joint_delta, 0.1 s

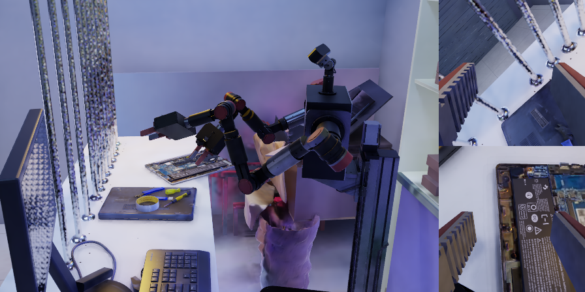R joints 158 -111 -115 -70 14 94 -2, 563 42 90, 58 35 -74, 64 -75 15, 46. L joints -134 -109 107 -113 19 92 30, 679 284 269, 93 -9 -36, -29 -79 -54, 46. Torso joints 661. Base. Head -14 49. Camera 153 1792 803, 16 -93 -34, -98 -17 0

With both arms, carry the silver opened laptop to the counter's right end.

R496578482462572470407500 L500500500500500500500501 B500500500 E500500
